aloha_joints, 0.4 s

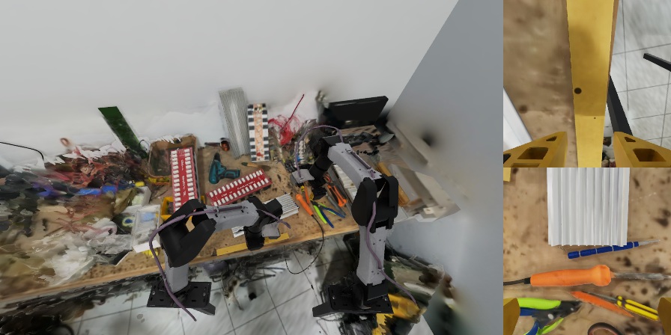R joints 15 125 112 -81 -19 -100, 382 -156 124, -14 31 -94, 91 41 0, 94. L joints -54 108 68 -54 1 22, 186 58 35, -4 5 -100, -97 -25 3, 30. Camera -103 52 866, 62 2 -78, 2 -100 0
[-0.937, 1.888, 1.195, -0.950, 0.015, 0.385, 0.32, 0.253, 2.177, 1.955, -1.416, -0.328, -1.753, 1.00]

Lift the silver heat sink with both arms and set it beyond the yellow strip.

[-0.854, 1.806, 1.384, -1.162, 0.007, 0.414, 0.60, 0.354, 2.144, 1.895, -1.362, -0.333, -1.624, 1.00]
